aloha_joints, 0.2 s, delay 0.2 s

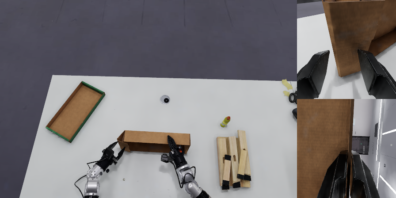R joints -6 -22 36 -22 -71 21 11, 340 -37 147, 92 38 -5, 5 -1 100, 2. L joints 6 45 1 -1 -35 7 -37, 317 192 89, 78 -56 -27, -58 -81 1, 41. Camera 42 37 1137, 45 2 -89, 1 -100 -2
[0.103, 0.782, 0.013, -0.009, -0.606, 0.115, -0.645, 0.49, -0.105, -0.380, 0.621, -0.378, -1.236, 0.371, 0.200, 0.03]

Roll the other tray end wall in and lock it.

[0.034, 0.723, -0.055, 0.003, -0.562, 0.122, -0.601, 0.40, -0.106, -0.389, 0.621, -0.382, -1.234, 0.377, 0.229, 0.00]
